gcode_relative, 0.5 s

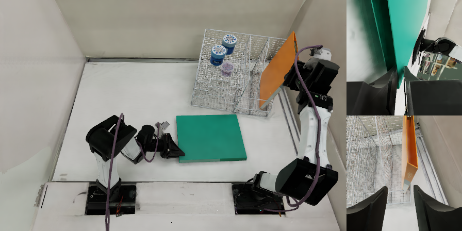R 383 -428 304, 92 -18 -36, -22 -97 -8, 41. L 170 9 32, 11 -94 -33, 5 -33 94, 9. Camera -170 42 953, 51 0 -86, -1 -100 -1

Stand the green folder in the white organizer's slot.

T1 G91 G1 X-27.0 Y30.3 Z-2.2 A16.9 B7.9 C-5.1 S47.6
T2 G91 G1 X-7.5 Y3.2 Z29.1 A-4.8 B-2.7 C-1.0 S0.0
